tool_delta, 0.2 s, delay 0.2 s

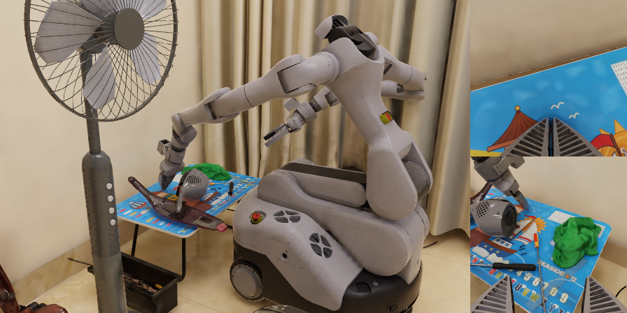R 141 678 2062, -79 61 -1, -1 0 100, 80. L -308 856 1962, -33 88 35, 73 0 69, 2. Camera 875, 0 34 94, 100 0 0

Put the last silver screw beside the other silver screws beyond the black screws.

R500500500500500500501 L512520504501504498501
